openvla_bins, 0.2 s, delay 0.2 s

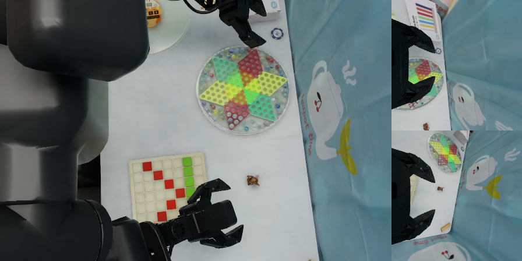R 100 180 895, 66 -7 75, 31 93 -19, 86. L 185 -267 1002, 66 24 71, -6 96 -27, 77. Camera 1092, 0 -22 -98

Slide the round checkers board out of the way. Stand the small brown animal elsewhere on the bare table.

134 122 143 123 114 123 197 130 158 138 123 112 124 139
